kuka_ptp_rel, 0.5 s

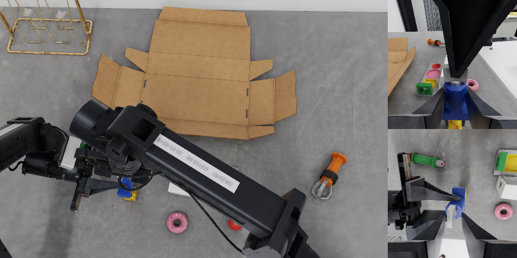R joints 59 134 144 -84 1 67, 256 130 164, 12 21 -97, -12 -97 -22, 23. L joints 1 108 60 -72 75 123, 259 138 119, -13 -97 -22, -99 13 -1, 26. Camera 1 -3 853, 45 -1 -89, 1 -100 1

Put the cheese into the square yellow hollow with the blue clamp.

R: PTP_REL {A1 -0.03, A2 -0.61, A3 -2.79, A4 2.48, A5 -0.07, A6 0.11}
R: GRIP(10.9)
L: PTP_REL {A1 0.08, A2 -0.23, A3 -0.15, A4 0.46, A5 0.08, A6 -0.42}
L: GRIP(0.0)
